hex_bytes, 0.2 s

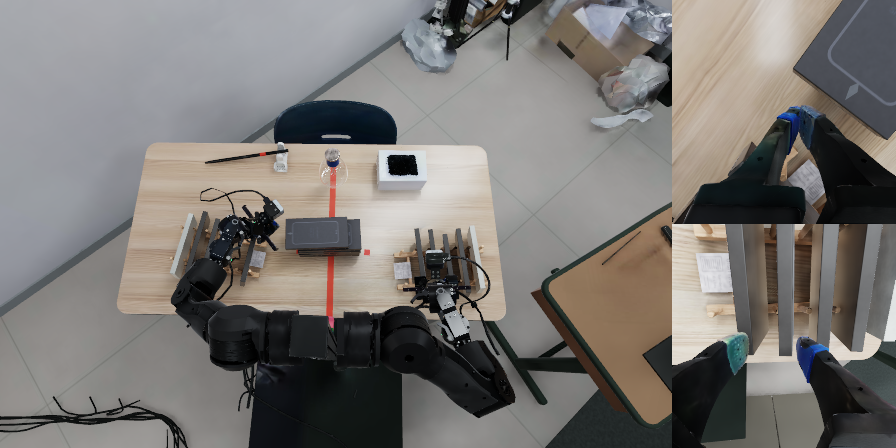R 262 1072 201, 17 92 34, 98 -19 0, 39. L -194 1120 384, 42 85 33, 61 0 -79, 0. Camera 1210, -1 94 33, 100 1 0

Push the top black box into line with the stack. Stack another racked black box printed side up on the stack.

78182C8B68467DF7A499E8438A585880C7EC7FEFFF
